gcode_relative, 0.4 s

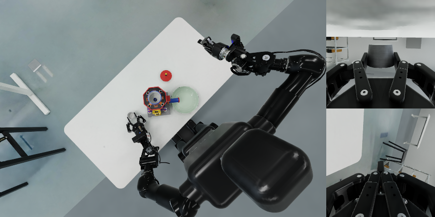R 470 -366 315, 87 0 -50, 49 17 85, 0. L 472 204 54, 95 -18 -27, 18 98 -2, 51. Camera 274 85 1173, 8 -6 -99, -69 -73 -1

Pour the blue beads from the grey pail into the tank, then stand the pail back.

T2 G91 G1 X0.2 Y-1.7 Z-14.5 A0.2 B-0.6 C-0.1 S11.0
